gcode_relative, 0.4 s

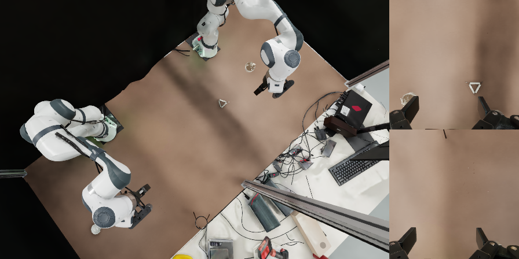R 556 -485 449, 0 7 -100, 1 -100 -7, 88. L 558 398 405, -4 4 -100, 0 -100 -4, 87. Camera 622 -183 1445, -13 12 -98, 66 75 0

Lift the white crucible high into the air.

T1 G91 G1 X19.4 Y-15.9 Z-26.4 A4.7 B-1.5 C3.4 S87.8
